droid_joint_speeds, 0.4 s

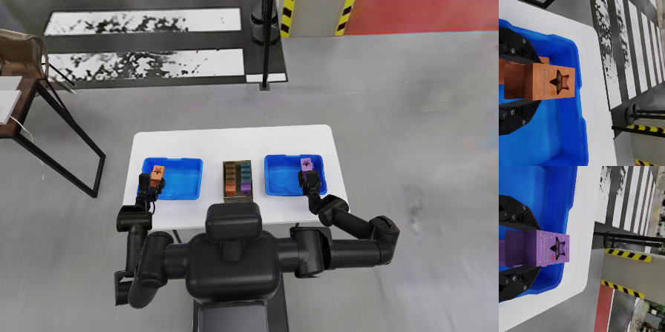R joints -7 -75 49 -111 -66 -6 -38, 478 -377 127, 87 -9 -48, -1 -99 17, 50. L joints 14 25 16 -121 15 50 -12, 470 389 124, 81 -2 -59, -11 -99 -11, 50. Camera -140 -38 1397, 46 -3 -89, -5 -100 1

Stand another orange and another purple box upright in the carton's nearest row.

[-0.34, 0.01, -0.05, -0.54, -0.14, 1.03, -0.48, 0.56, -0.01, 0.16, -0.26, -0.20, -0.19, 0.13, 0.08, 0.56]
